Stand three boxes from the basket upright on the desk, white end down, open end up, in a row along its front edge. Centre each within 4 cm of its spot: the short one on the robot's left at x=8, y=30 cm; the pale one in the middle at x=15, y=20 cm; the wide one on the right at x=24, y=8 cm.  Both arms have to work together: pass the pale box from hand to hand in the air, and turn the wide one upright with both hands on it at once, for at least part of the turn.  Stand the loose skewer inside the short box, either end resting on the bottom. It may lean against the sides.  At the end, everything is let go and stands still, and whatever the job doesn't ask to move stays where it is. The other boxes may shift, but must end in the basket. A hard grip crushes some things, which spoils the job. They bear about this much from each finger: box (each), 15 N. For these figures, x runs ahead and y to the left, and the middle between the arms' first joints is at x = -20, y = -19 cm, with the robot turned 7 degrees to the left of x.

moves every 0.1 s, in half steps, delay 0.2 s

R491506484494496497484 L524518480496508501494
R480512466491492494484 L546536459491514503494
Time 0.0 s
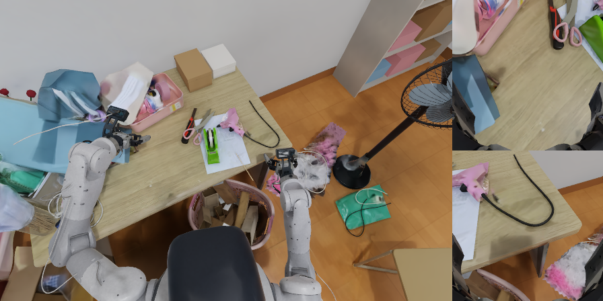C563 R560745378487524596599502513127e575772250 L415710380525559577595499470126e376719273

R470518452487488492468 L563550442489518504487e477490467
R465524447484486489476 L570554437487522504490e474482465
R463526445484484489463 L569562435486522508485
R463528445484484489474 L573562434487522506490
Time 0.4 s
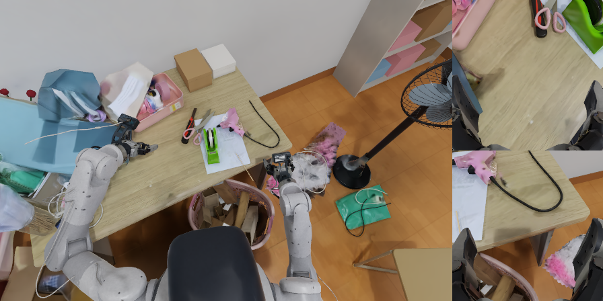C563 R555749369482534592598498520091e577772247 L427718369533564569591497458113e374719269

R463532445484486489471 L575562432487522504486
R461532446484486489483 L573562434487522504490e488488486
R461534448484484487480 L573564434487522504486e490484490
R462534449484484487487 L566566437488518508490
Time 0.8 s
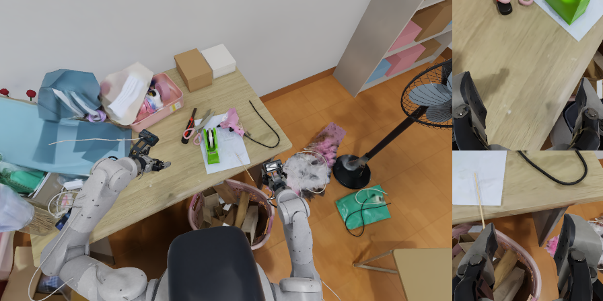C563 R548755358476547585595494530053e580771243 L442730356542571557583495445096e373719266

R464536453484486489483 L570568437489516506485
R463536455486486489489e532488492 L570572437491516504490
R468532462490488490488e536484494 L566576439491514504484e506510503
R475528469490490490492 L566578439491512504489e507512505
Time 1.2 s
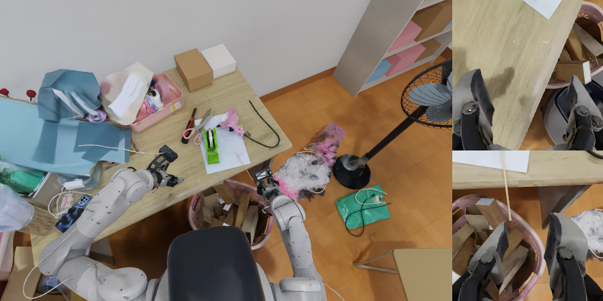C563 R540762349472558576591490541033e583770241 L455743344544576547577495436078e373720266

R487516483493496495495 L561582442495510507484
R497502495 L561584442495508507489
Re528484503 L557590441495504507484
Re534482504 L553592444497504508489
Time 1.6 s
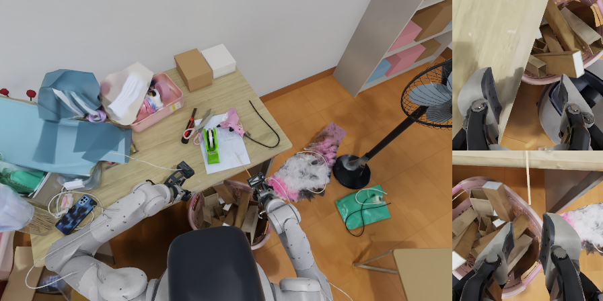C563 R537766345471563573589488545026e587769241 L467759333543580542573496432059e376725267

L544600447496502509486
L535604451498498512491
L522610455499496514495
Re530482503 L513614460501494516500
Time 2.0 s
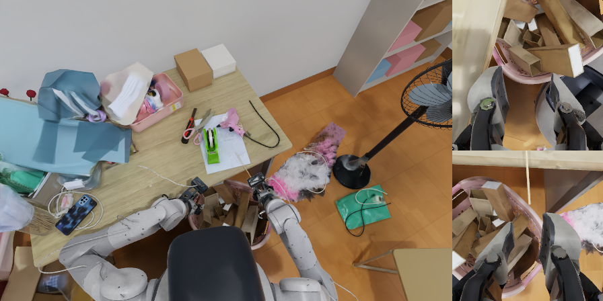C563 R537766345471563573589488545026e590767242 L476778325536582543574503433042e381733267

Re536478504 L500616465500488520500
L495616469500486520500
L491616472500486522500
L488618474498484522500e547542500
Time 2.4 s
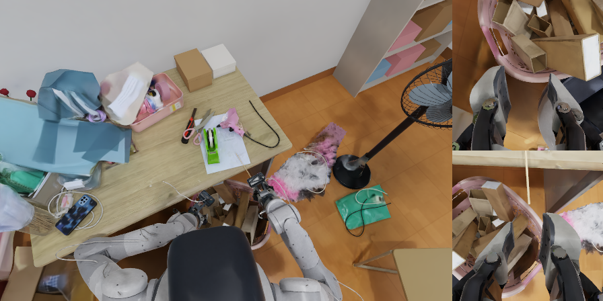C563 R537766345472563573589488545026e593765243 L476800320521585549579515440041e388742267

Re528482505 L488616477496480522500
Re530480505 L487616479496480524500
L487614481496478524500
L485614481493476525500e580554472
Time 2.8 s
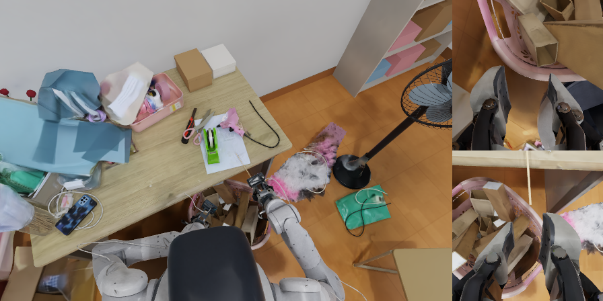C563 R537766345472563573589488545026e595764243 L473823317500586550583528452041e400751266

L486598485494480521500e577548465
Re524482504 L489586484493480515500
Re522484504 L491546494496488509500
L496512499
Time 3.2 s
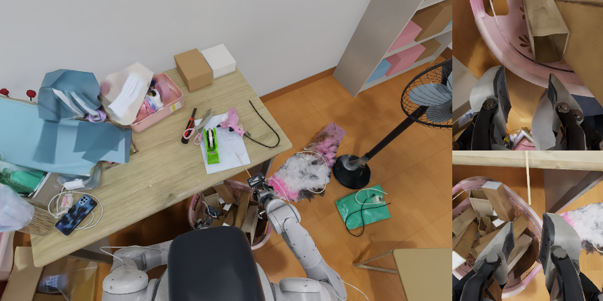C563 R537766344471563572589489545026e597763243 L471843314480587546585539463041e412759263

Le501504492
Le501504492
hold
hold
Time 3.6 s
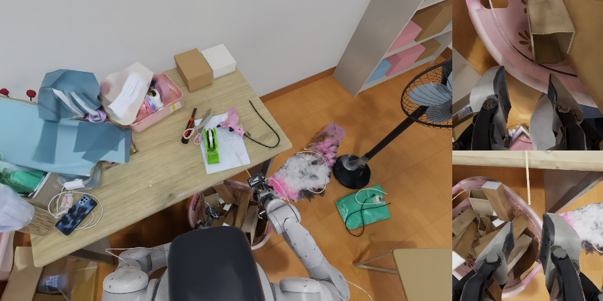C563 R537766345472563573589488545026e598761244 L470845314478587545584540464041e416760262

hold
hold
hold
R495514515500496500500 L500522512502496498490
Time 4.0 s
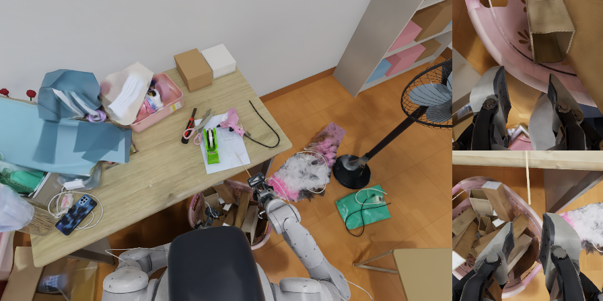C563 R537766345472563573589488545026e598761245 L470845314478587545585540464041e417761261

R490526531 L498544524505494497490
R489534537498496500500 L492552523503492496488
R487534536498494500500 L488550522500494498493e536516472
R494520521 L492528513e526514470
R495518517 L489524504498496500494
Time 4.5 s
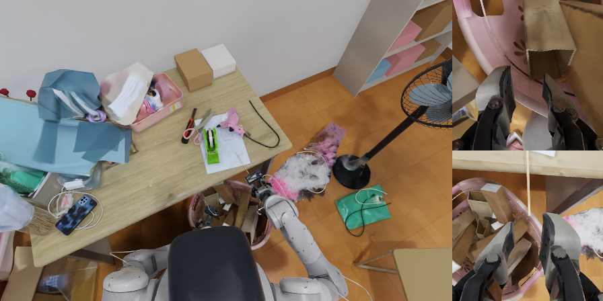C563 R535771351469563571587488549026e597762247 L471853320479586547586538468026e421762259

R490518521 L492528511500498500494
R493516515 L492520509
R494512513500498500494 L492516509500498500494
R494512513500498500494 L492518511500498500495
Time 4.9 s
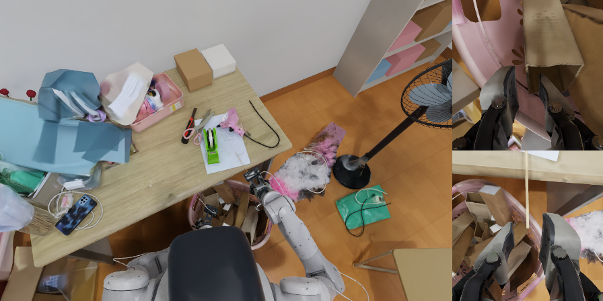C563 R534775354469563571586488549026e595763249 L469858321479586546587538469021e425764256

R496512513 L490518508e516504491
R497508508 L493512503e512504488
R497506508500500500495 L494512501
R494508509500500500495 L493514503
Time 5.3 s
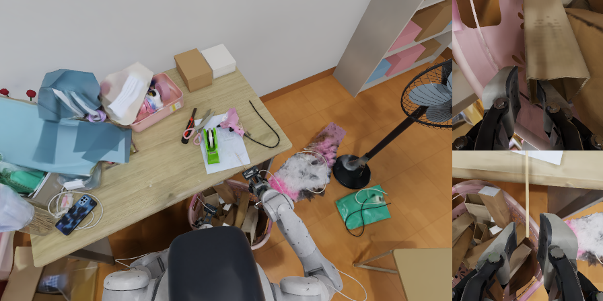C563 R533776357468563571586488550020e594763251 L469861323478586546587538469016e428764256

R496510509 L491516504
R496510509 L491516504
R497508508 L491512503
R497504504500500500484 L494508501500500500490
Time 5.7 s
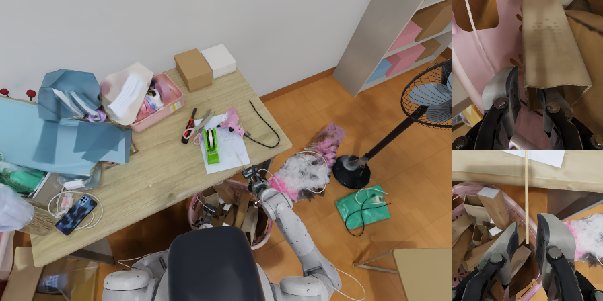C563 R532778358468563571586488550016e593763251 L468863324479586547587538469016e430764256

R498502502500500500484 L494504499500500500490
R498500502500500500494 L494502499498500500495
hold
hold
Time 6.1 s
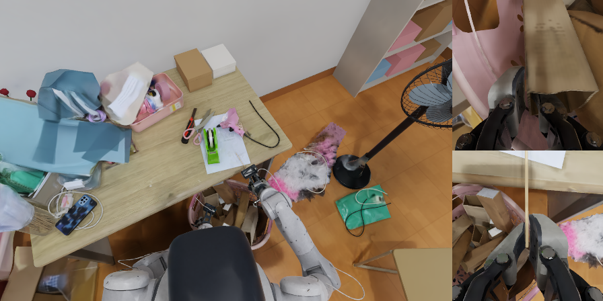C563 R532778359468563571586488550002e592764252 L468864325479586546587538469004e430764256

hold
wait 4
L503484492
L509466485
L514456488502504500500
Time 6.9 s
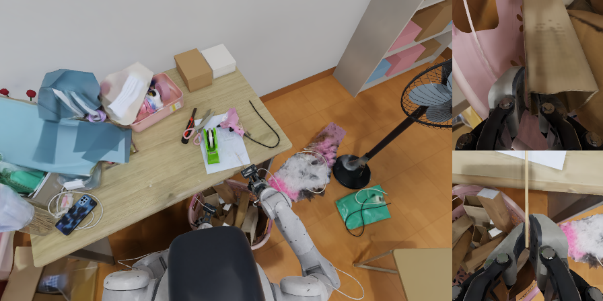C563 R532778359468563571586488550002e592764252 L467863324479587545587538469004e429764256

L518450493502506500500
L515428509504516499500
L513408521505524497500
L515392517506528491500e429482499
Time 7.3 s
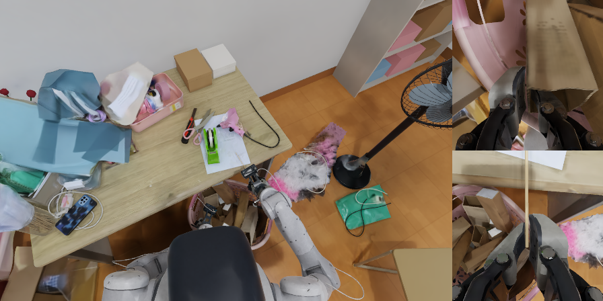C563 R532778359468563571586488550002e592764252 L469853321480587545585538465003e421763255

L526384505507532485500e424478492
L528386491506530479500
L531388483505530474500
L528388481503530474500
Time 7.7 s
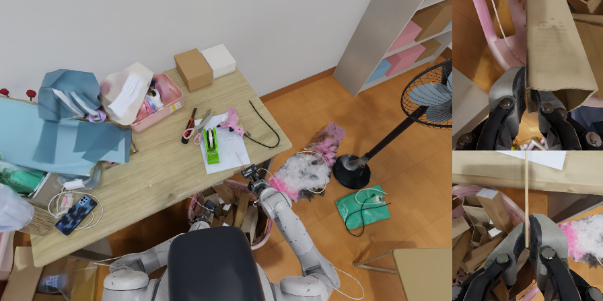C563 R532778359468563571586488550002e592764252 L472831322498587549579532448003e406759255

L523388484503528474500
R503480494 L514388490503528472500
R504458491502500500499 L505388493503528472500
R497442493508496503499 L491388503503526474500
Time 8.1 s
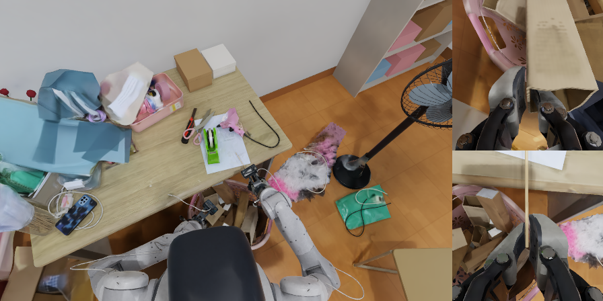C563 R532778358468564570586488550002e592764252 L476810316525585545571516431003e391750253

R491442494511492506499 L489390506501526474500
R480448498517488509499 L477390512500524476500
R469454503522486512499 L471390517498524475500
R463462502522484512499 L460390519498522477500
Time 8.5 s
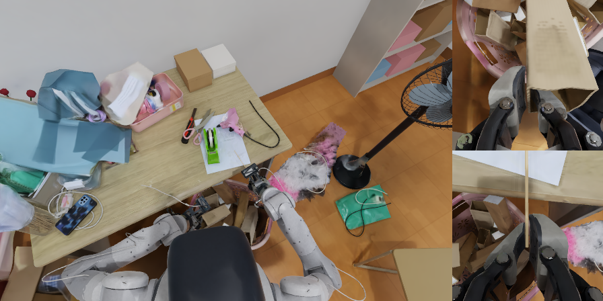C563 R529766358461556573584488554002e593763252 L474789314549580535557500418003e378736251

R463462502521484510499 L452390520499518482500
R463462503521484510499 L445394514499514486500
R460460505522482512499 L441400514498512489500
R461464503522482512499 L433408510496508497500
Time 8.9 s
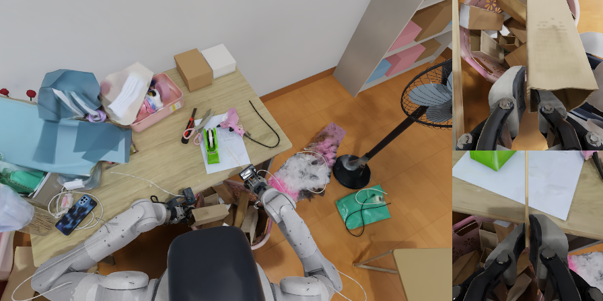C563 R521757358448540576578485561002e593763250 L465767315566572521543488410003e368717249

R463466503520484512499 L428412507494504501500
R461468503520484512499 L422416504493500505500
R459468505522484512499 L418422504494496511500e506342469
R457470504522484512499 L412430503491494519500
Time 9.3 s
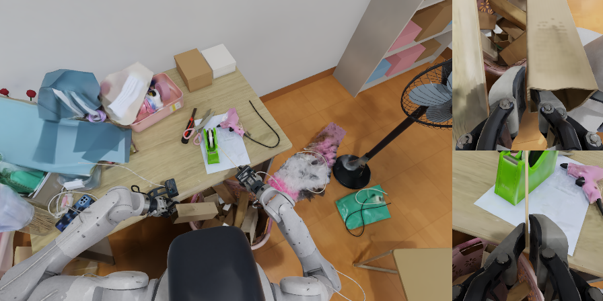C563 R513750359436523573571481568002e592764251 L451749314568572513538480410003e364694244

R455472504520482512499 L408434506488490522500
R450474505520482512499 L409442510489488526500
R450476507522484512499 L408448512488488530500
R448480505522482512499 L416458513488486532500e520454502
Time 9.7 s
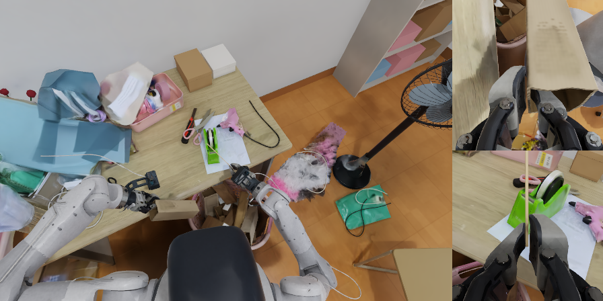C563 R503743360425505566563475573002e589765254 L433736314555583509547478414003e367670240

R446484505520482512499 L422468516488486532500e523458510
R444486506520484512499 L426478517486486530500
R442486506520482512499 L422484518486486532500
R442488506520482512499 L420492518486486530500
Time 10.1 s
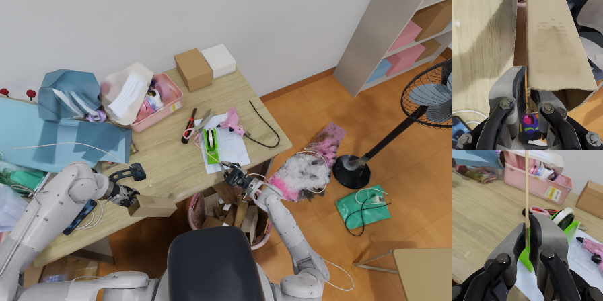C563 R492739361418488556556467576002e583766260 L416729316534594503560481422003e373658241

R442486506520484512499 L419498522485486530500e551440544
R440488506520482512499 L417506524482486531500e559442557
R440488506523482510499 L414514525482486531500
R444490508521484510499 L414522527481486529500
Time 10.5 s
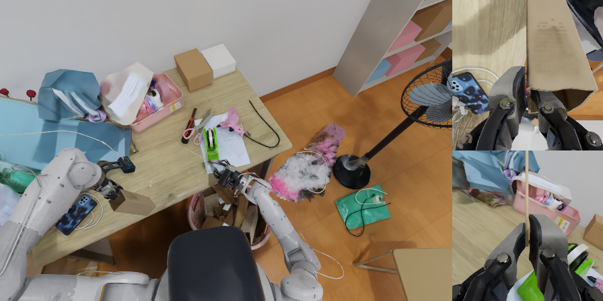C563 R479736361413472541549460577002e575765268 L399728320511599494570488430003e382648250

R444488506520484512499 L413524529481488529500e550486584
R452490508517486509499 L424524527485490526500e551490578
R460494507513488506499 L433522521488490524500
R481496505508494503499 L462514509492492513500
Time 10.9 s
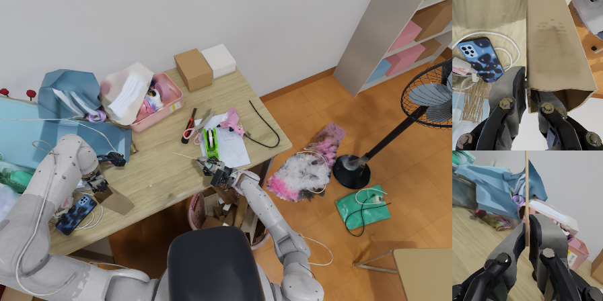C563 R468733362412460525543452576002e567762277 L382732325492598482578495437003e391644263

R495500503 L487506502
hold
hold
hold
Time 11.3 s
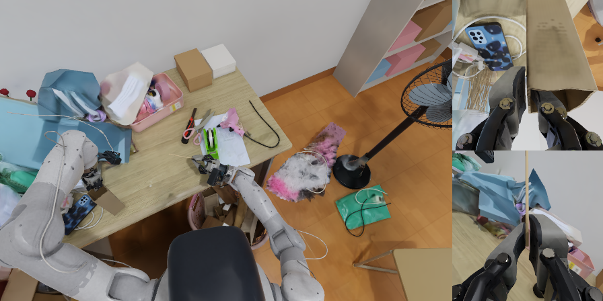C563 R465733362412459522542450576002e563760281 L377733326487597478580496440003e394644269

L500506502
L500512502502498498500
L500516502
L500518500500496498500e516496511
L498512500e520492512
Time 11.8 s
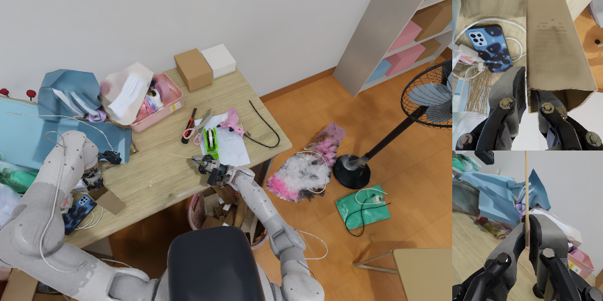C563 R465733362412458522542450575002e563760281 L377735327488597479580497441003e394644270

L494508497
L498512500
L498510500
L498512498
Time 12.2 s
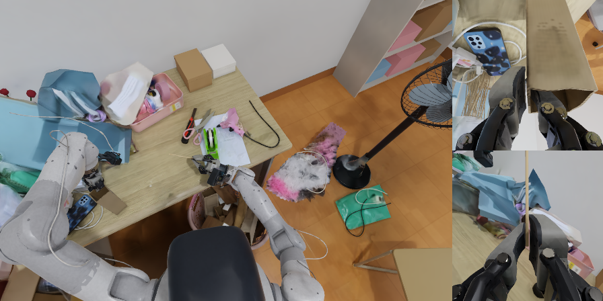C563 R466733362412458522542450575002e563760281 L377737327489597478581496442003e396644271

L500516498
L500500500
L500500500
hold
